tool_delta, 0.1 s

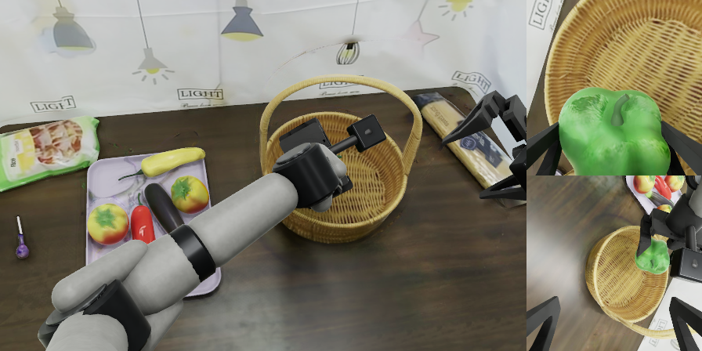R 275 581 417, -68 73 2, -60 -58 55, 89. L 92 710 516, 21 79 57, 46 44 -77, 74. Camera 842, 0 82 57, 100 0 0

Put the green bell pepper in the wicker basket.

R500500500500500500500 L515489531504500504480
